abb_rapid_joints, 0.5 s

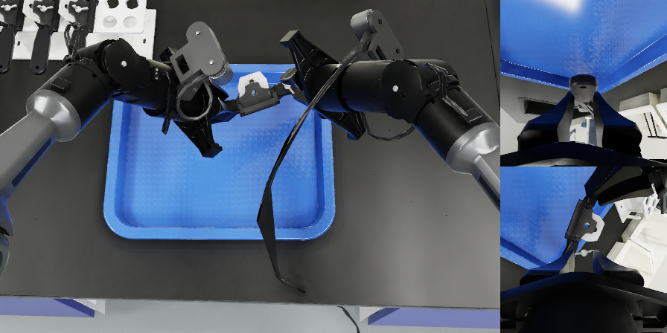R joints 26 99 -74 28 37 49, 377 -59 150, 42 50 -76, 49 58 65, 23. L joints -23 108 -76 -40 44 64, 367 40 106, 22 -62 -75, 91 41 -7, 23. Camera -3 0 846, 35 0 -94, 1 -100 0
T_ROB_R: MoveAbsJ [26.1,99.4,-73.8,27.8,36.8,49.4], vmax, fine, tool0;
T_ROB_R: g_MoveTo 22.6;
T_ROB_L: MoveAbsJ [-23.2,107.5,-75.7,-40.0,44.2,64.2], vmax, fine, tool0;
T_ROB_L: g_MoveTo 23.3;

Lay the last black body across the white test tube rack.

T_ROB_R: MoveAbsJ [25.2,104.3,-83.4,34.6,46.8,57.1], vmax, fine, tool0;
T_ROB_R: g_MoveTo 11.9;
T_ROB_L: MoveAbsJ [-22.9,105.5,-76.4,-43.4,44.0,64.6], vmax, fine, tool0;
T_ROB_L: g_MoveTo 0.0;
